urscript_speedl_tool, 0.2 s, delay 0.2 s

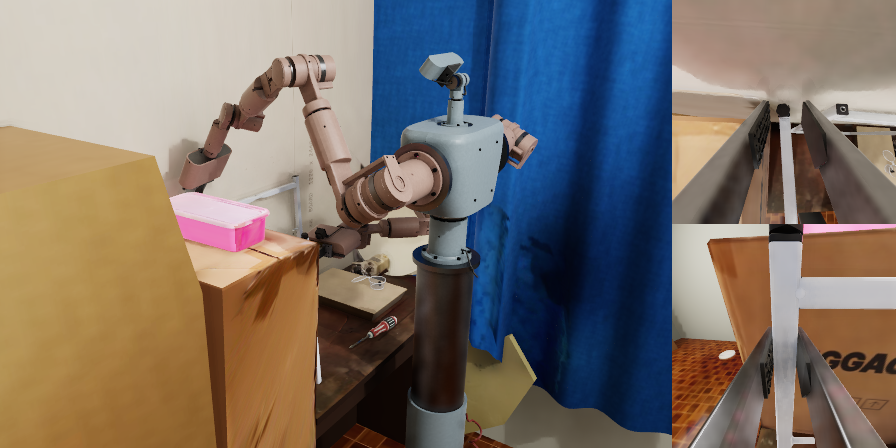R -83 664 1536, -49 5 -87, -87 0 49, 17. L -424 552 1726, -42 83 36, 55 -8 83, 30. Camera 1089, 0 34 94, 100 0 0

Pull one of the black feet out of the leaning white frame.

speedl(in_tool([0.000, 0.000, 0.000, 0.00, 0.00, 0.00]), a=5) # right
rq_move(221) # right
speedl(in_tool([-0.017, -0.004, 0.054, -0.04, 0.06, 0.05]), a=5) # left
rq_move(168) # left
